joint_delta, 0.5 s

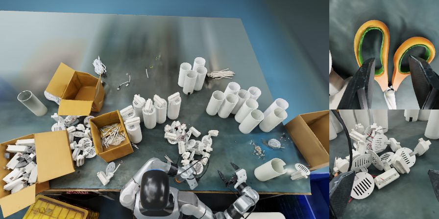R joints 29 -53 -76 -2 43 40 84, 167 -357 181, 84 46 -29, 46 -88 -6, 82. L joints -122 -18 -91 18 -37 50 -65, 157 -145 19, 6 6 -100, -59 81 2, 35. Camera -82 -12 1123, 54 -1 -84, 2 -100 3

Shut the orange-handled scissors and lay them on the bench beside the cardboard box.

L507495493504502499505465
